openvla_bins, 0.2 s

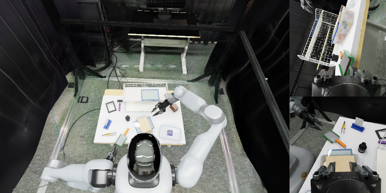R 67 141 1339, -66 58 48, -30 -79 54, 35. L -238 437 1359, 38 -67 63, 19 73 66, 37. Camera 1406, 1 -57 -82

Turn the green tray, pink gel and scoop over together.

128 128 128 128 128 128 89 128 130 136 143 122 142 95
